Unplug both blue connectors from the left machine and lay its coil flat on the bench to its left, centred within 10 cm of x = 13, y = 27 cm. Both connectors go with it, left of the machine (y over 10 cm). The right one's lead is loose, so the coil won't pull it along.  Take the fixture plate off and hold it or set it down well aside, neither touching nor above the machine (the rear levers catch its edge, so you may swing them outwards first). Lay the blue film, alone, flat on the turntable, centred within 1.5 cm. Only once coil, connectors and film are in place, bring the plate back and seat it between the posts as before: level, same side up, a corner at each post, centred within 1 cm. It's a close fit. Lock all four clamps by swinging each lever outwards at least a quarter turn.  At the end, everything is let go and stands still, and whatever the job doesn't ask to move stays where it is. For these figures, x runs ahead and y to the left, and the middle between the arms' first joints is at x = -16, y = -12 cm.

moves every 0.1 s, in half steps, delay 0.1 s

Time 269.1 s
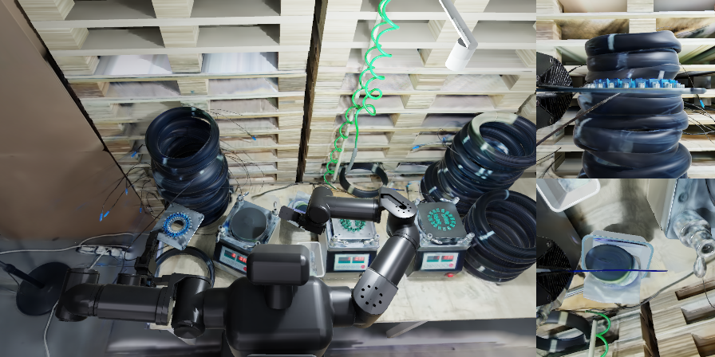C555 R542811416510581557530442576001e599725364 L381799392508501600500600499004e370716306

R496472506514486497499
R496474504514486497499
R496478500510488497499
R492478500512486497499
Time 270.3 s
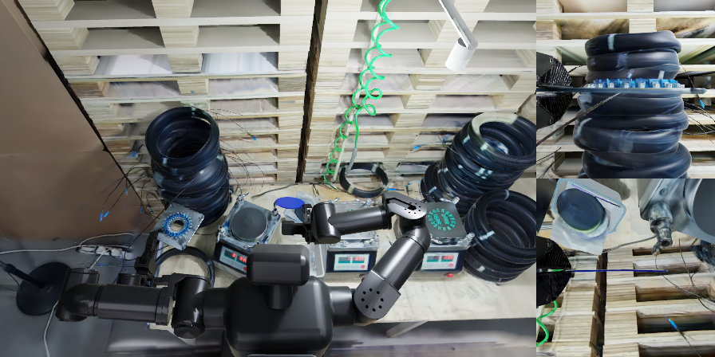C555 R535796420490556582502418557001e605719360 L381799392508501600500600499004e370716306

R477500489512484497499
R473500488514484497499
R469500488516482497499
R481504491508488498499
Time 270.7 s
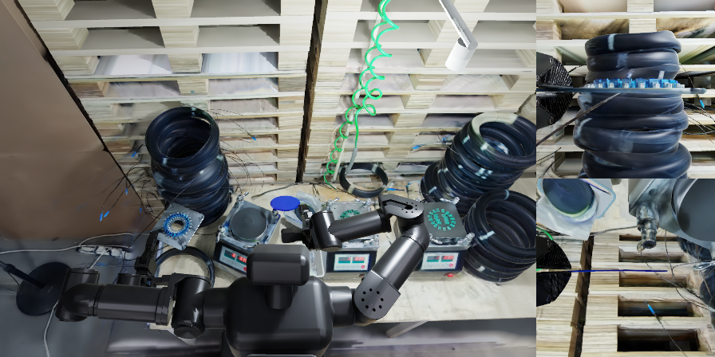C555 R530794419481546587495411546001e604720360 L381799392508501600500600499004e370716306

R485508489506490498499
R475500491512488499499
R469504486512486497499
R475508487508488498499e485500511
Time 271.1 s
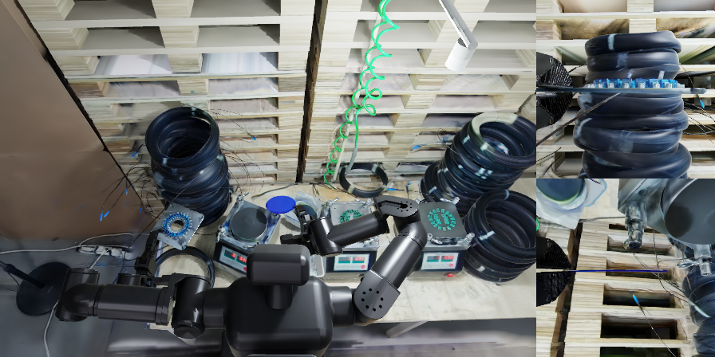C555 R524794418473538588489408537001e602721362 L381799392508501600500600499004e370716306

R477506489508488498499
R475502491512486497499
R473504490514486497499
R475506489512488497499
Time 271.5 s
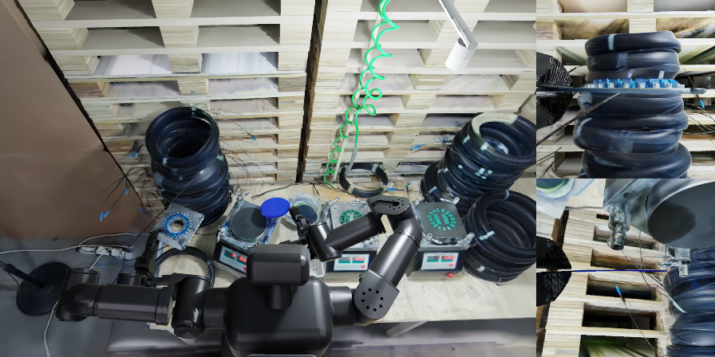C555 R519793416465531589485405527001e599722364 L381799392508501600500600499004e370716306

R473508490510488497499
R473506490510488497499
R473506490510488497499
R473506490510488497499
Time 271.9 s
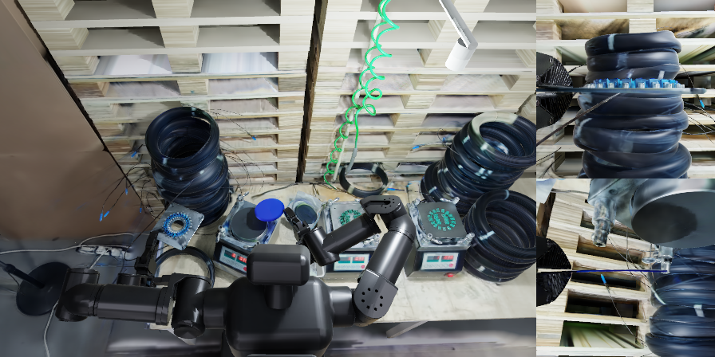C555 R513794414458524587481403518001e595724366 L381799392508501600500600499004e370716306

R481506491508492498499
R481508491508492498499
R475508491508490498499
R473508490508490498499
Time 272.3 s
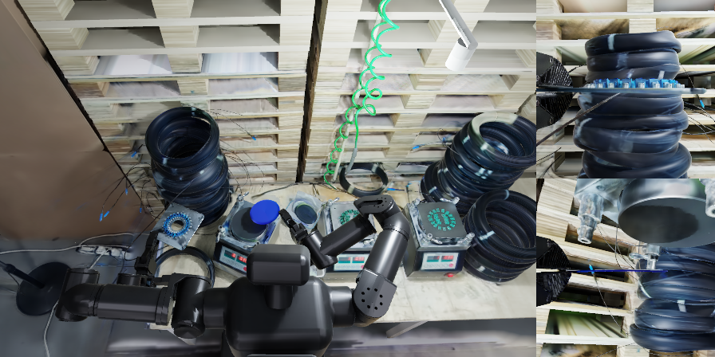C555 R508794412452519586479403510001e591726368 L381799392508501600500600499004e370716306

R473506492510490499499
R473508492510490499499
R486508493506494498499
R486514495
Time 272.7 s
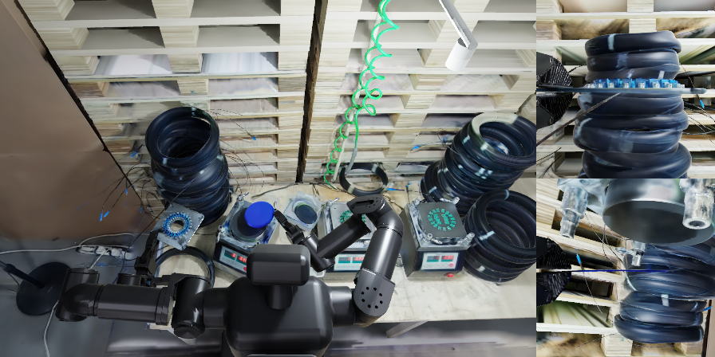C555 R503795411447514584478402503001e587728370 L381799392508501600500600499004e370716306

R482520499
R478522499
R482520499
R484518499
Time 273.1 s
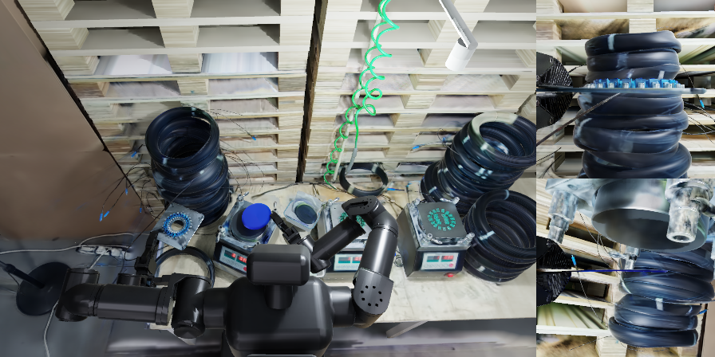C555 R499798411447514583477403502001e583731371 L381799392508501600500600499004e370716306

R484516499
R486514499
R488514499502498500499
R488514501
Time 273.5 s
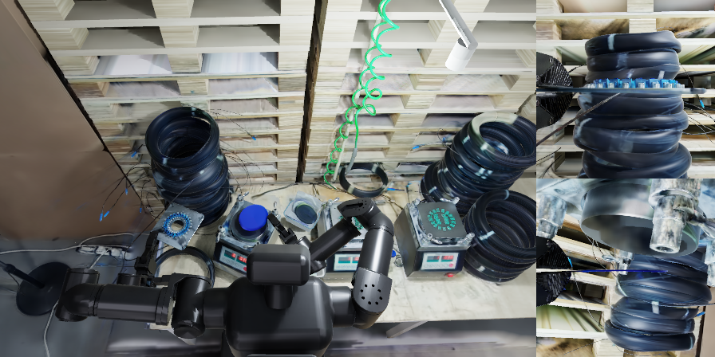C555 R497801411446514583477403501001e581734371 L381799392508501600500600499004e370716306

R490514499
R492510498
R494508498
R496508500
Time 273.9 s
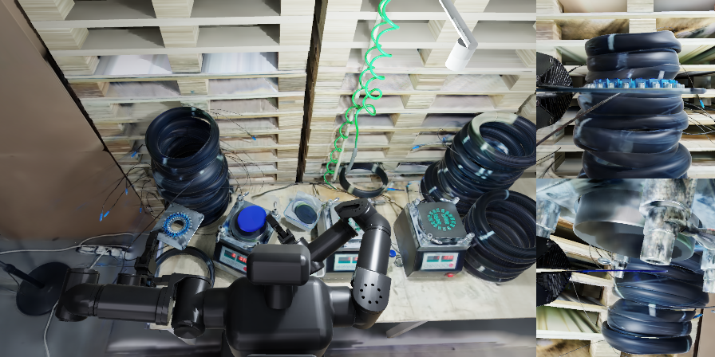C555 R495803411446514583477403501001e579736371 L381799392508501600500600499004e370716306

R496510498
R496510498
R496510498
R496510498
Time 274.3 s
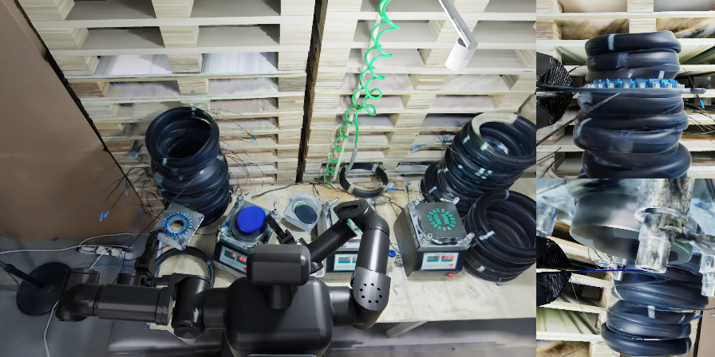C555 R495805412446514583477403501001e578737371 L381799392508501600500600499004e370716306

R496510498
R496510498
R496510498
R496510498
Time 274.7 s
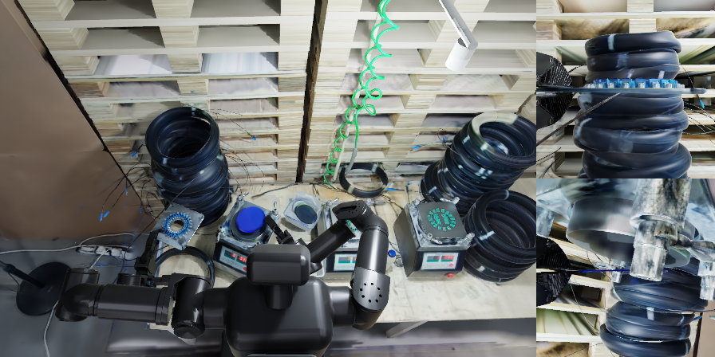C555 R494806412446514583477403501001e577739371 L381799392508501600500600499004e370716306

R496510498e504514496
R496510498e506514494
R500512498
R500506500
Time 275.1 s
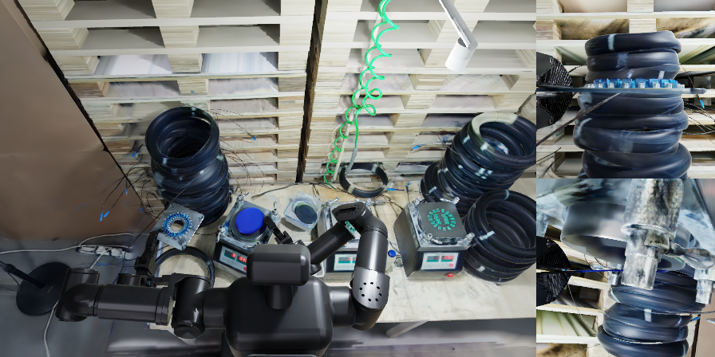C555 R493808411446514583477403501001e577741370 L381799392508501600500600499004e370716306

hold
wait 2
R500502500500500500514
R500502498500500500511
R500502498500500500508
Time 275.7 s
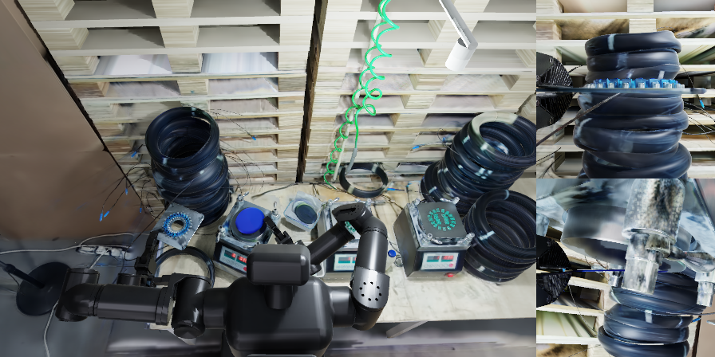C555 R493808411446514583477403501009e577741370 L381799392508501600500600499004e370716306

hold
hold
hold
hold
R498502500499500484500
